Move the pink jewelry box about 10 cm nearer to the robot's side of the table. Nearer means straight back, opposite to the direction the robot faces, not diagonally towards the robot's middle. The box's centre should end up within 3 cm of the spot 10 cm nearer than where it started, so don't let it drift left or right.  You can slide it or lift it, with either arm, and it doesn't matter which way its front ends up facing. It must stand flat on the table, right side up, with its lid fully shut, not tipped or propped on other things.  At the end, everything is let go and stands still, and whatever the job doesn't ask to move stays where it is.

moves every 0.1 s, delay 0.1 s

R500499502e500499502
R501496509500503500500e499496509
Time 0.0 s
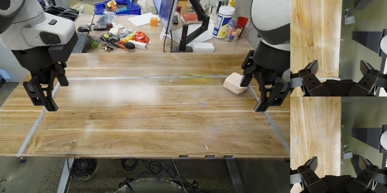C546 R569583328502600498499498400085e568496211 L444581328501600499503499400085e444496211

R503493520500507500500e499491520
R506491531500511500500e498487533
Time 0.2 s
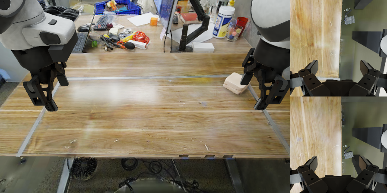C546 R569581330502600498496498400085e568495213 L444581328501600499503499400085e444496211

R508490540500513500500e499485542
R510489547500516500500e499486549
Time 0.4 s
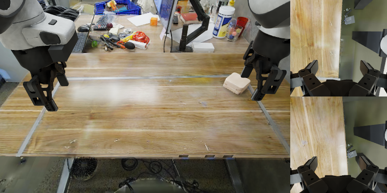C546 R571580337502600499487499401085e568492220 L444581328501600499503499400085e444496211

R512491554500518500500e501487556
R515496561500520501500e502491564
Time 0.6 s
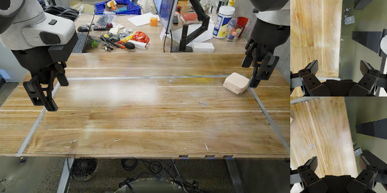C546 R573577347502600499474499403085e568490230 L444581328501600499503499400085e444496211

R518501566500521501500e504496569
R521506569500522500500e506502573
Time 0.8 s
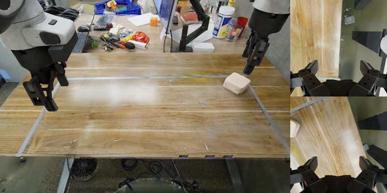C546 R576577360501600499460499408085e568488243 L444581328501600499503499400085e444496211

R524512571500524500500e509509575
R527520571500525500500e511516575
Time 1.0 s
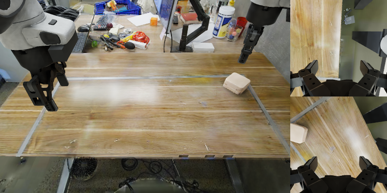C546 R581579374500600499444500417085e570489258 L444581328501600499503499400085e444496211

R531527569499525500500e513524574
R531533566499524500500e515531571
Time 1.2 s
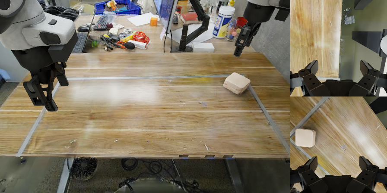C546 R587584389500600499429500429085e572493273 L444581328501600499503499400085e444496211

R531538562500523500500e516536565
R531542555500523500500e517540558
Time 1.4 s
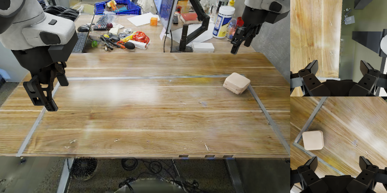C546 R594592402500600499418499443085e575499287 L444581328501600499503499400085e444496211

R531545548500522500500e517543551
R531546542500521500500e516545544
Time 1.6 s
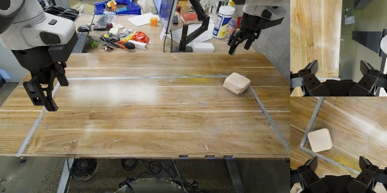C546 R601601413500600499409499458085e579508299 L444581328501600499503499400085e444496211

R528545535501519500500e515544537
R524542528501516500500e513541530
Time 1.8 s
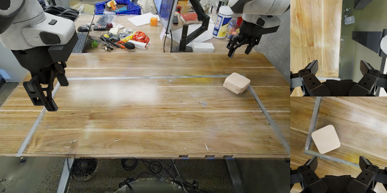C546 R608611421500600499404500473085e582517307 L444581328501600499503499400085e444496211

R520536521500514500500e511536523
R516530516500511500500e509532518
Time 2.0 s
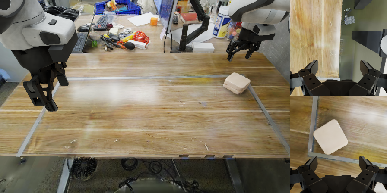C546 R612620426500600500401500484085e585525313 L444581328501600499503499400085e444496211

R512522511500508500500e507524512
R507512505500505500500e504513506
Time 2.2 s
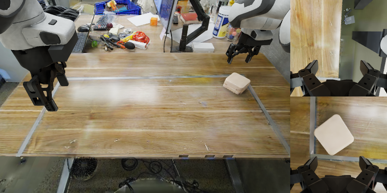C546 R616626429500600500400500491085e587531316 L444581328501600499503499400085e444496211

R502503502e501505502
hold
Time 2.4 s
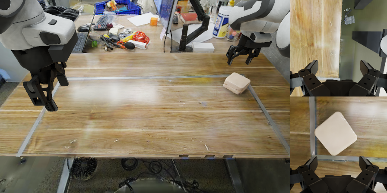C546 R617628430500600500400500494085e587533317 L444581328501600499503499400085e444496211

hold
hold
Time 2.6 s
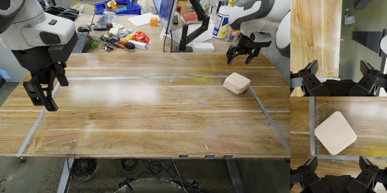C546 R617628430500600500400500494085e587533317 L444581328501600499503499400085e444496211

hold
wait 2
R504511510500500500485
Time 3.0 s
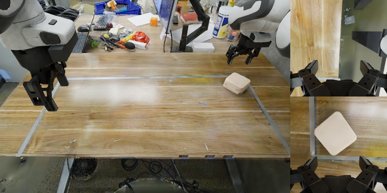C546 R617628430500600500400500494085e587533317 L444581328501600499503499400085e444496211

R508522520500501500485
R509525522500501501488
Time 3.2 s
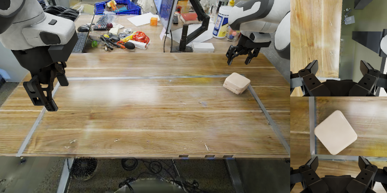C546 R617630432500600500400500495077e588537319 L444581328501600499503499400085e444496211

R505528514500501501482
R502526507500501500485
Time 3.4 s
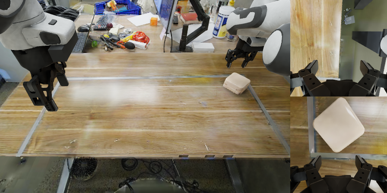C546 R619637436499600500400499496068e589546322 L444581328501600499503499400085e444496211

R500526505500501500488
R500529504
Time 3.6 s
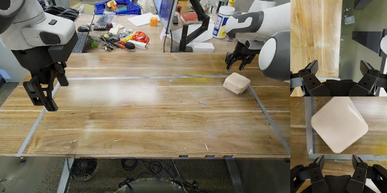C546 R619642436499600499400499497056e589551323 L444581328501600499503499400085e444496211

R501527501
R501522495
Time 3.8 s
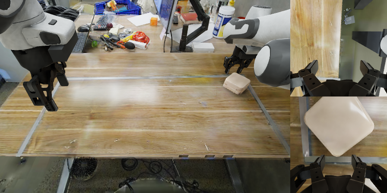C546 R619648437499600499400499497055e590555324 L444581328501600499503499400085e444496211

R501517491
R500507486
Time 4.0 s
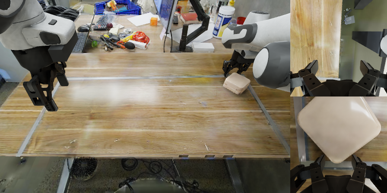C546 R620653436499600499400499497055e590555324 L444581328501600499503499400085e444496211

R500500482
R500498476
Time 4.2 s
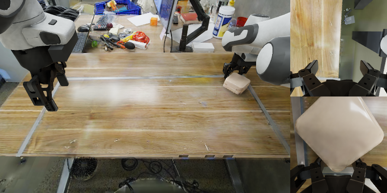C546 R620654433499600499400499497055e590551323 L444581328501600499503499400085e444496211

R500500471
R500502468
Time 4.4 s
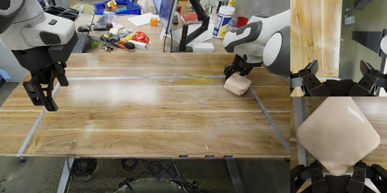C546 R620653428499600499400499497055e590544321 L444581328501600499503499400085e444496211

R500502468
R500501471
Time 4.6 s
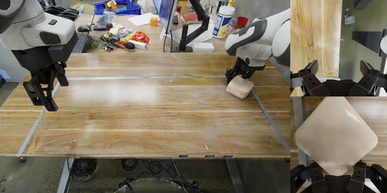C546 R620653421499600499400499497055e590538319 L444581328501600499503499400085e444496211

R499501476
R499501481
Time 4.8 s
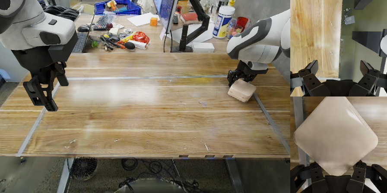C546 R620653416499600499400499497055e590533317 L444581328501600499503499400085e444496211

R499501489
R500501491
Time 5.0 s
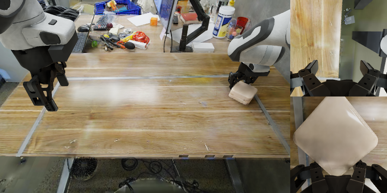C546 R620653413499600500400499497055e590530315 L444581328501600499503499400085e444496211

R500501491
R500501489
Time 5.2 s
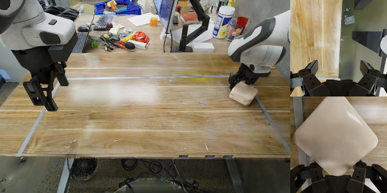C546 R620653411499600500400499497055e590529314 L444581328501600499503499400085e444496211

R500501490
R500501491
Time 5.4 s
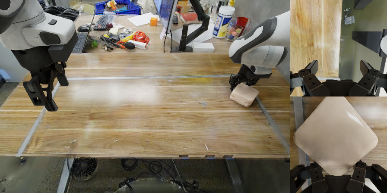C546 R620653409499600500400499497055e590527314 L444581328501600499503499400085e444496211

R500501492
R500501492
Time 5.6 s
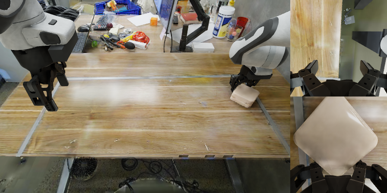C546 R620653408499600500400499497055e590526313 L444581328501600499503499400085e444496211

R500501494
R500501497
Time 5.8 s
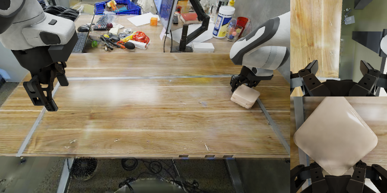C546 R620653406499600500400499497055e590526312 L444581328501600499503499400085e444496211

hold
hold
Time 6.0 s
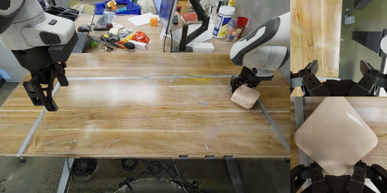C546 R620653406499600500400499497055e590525312 L444581328501600499503499400085e444496211

hold
R500497507
R499493515
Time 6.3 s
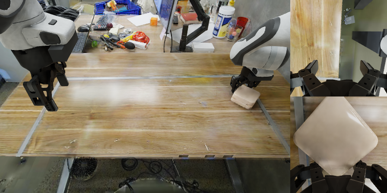C546 R620653406499600500400499497055e590525312 L444581328501600499503499400085e444496211

R499473516
R499456511
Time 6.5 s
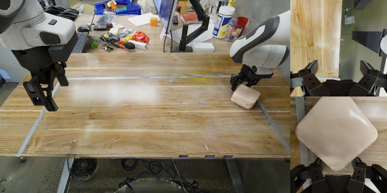C546 R620651409499600500400499497055e589525312 L444581328501600499503499400085e444496211

R500442503
R500440499
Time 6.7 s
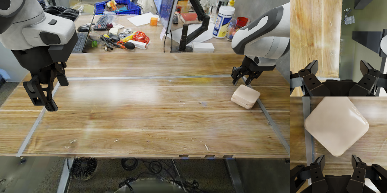C546 R620640411499600500400499497055e588522310 L444581328501600499503499400085e444496211

R500469498
R500493499
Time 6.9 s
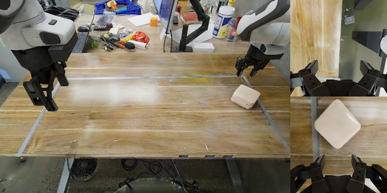C546 R620629411499600500400499497055e587518307 L444581328501600499503499400085e444496211

R500508500
R500504502
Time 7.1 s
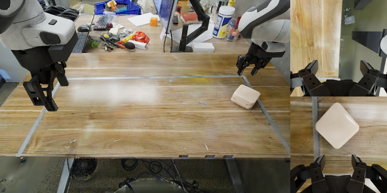C546 R620629411499600500400499497055e587517306 L444581328501600499503499400085e444496211

R500497501
R500498500
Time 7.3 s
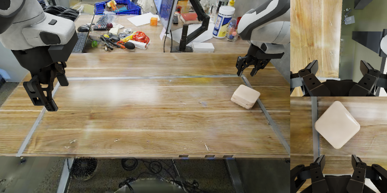C546 R620629411499600500400499497055e587517307 L444581328501600499503499400085e444496211

hold
hold
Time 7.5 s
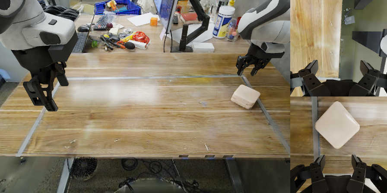C546 R620629411499600500400499497055e587517307 L444581328501600499503499400085e444496211

hold
hold
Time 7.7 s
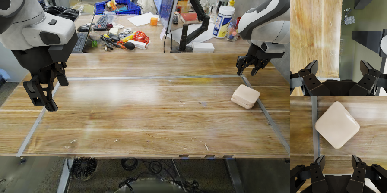C546 R620629411499600500400499497055e587517307 L444581328501600499503499400085e444496211

hold
hold
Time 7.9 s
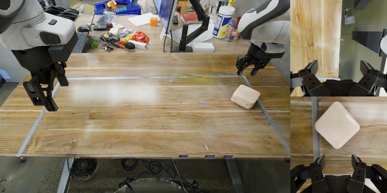C546 R620629411499600500400499497055e587517307 L444581328501600499503499400085e444496211

hold
hold
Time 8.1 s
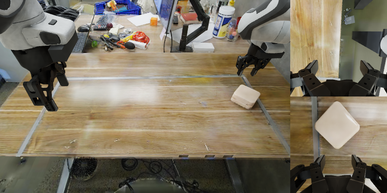C546 R620629411499600500400499497055e587517307 L444581328501600499503499400085e444496211

hold
hold
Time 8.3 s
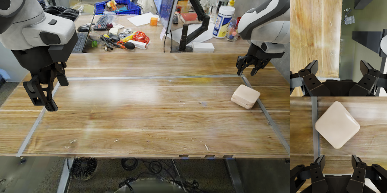C546 R620629411499600500400499497055e587517307 L444581328501600499503499400085e444496211

hold
hold
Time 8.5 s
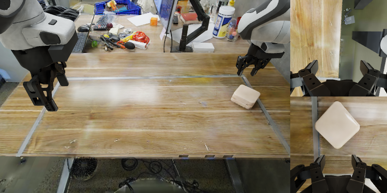C546 R620629411499600500400499497055e587517307 L444581328501600499503499400085e444496211

hold
hold
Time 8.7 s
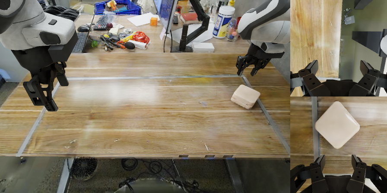C546 R620629411499600500400499497055e587517307 L444581328501600499503499400085e444496211

done
